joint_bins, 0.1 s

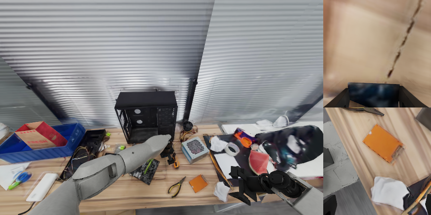R joints 39 -57 -8 128 -7 -36 47, 313 -285 220, 21 45 -87, 90 -43 0, 89. L joints 44 21 -80 -65 -47 -19 65, 559 27 12, 1 0 -100, -35 94 0, 49. Torso joints -202. Base. Camera 154 60 877, 74 0 -67, 0 -100 0

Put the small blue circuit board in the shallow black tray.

128 128 128 128 128 128 128 252 128 131 128 123 130 129 132 130 128 128 128 128
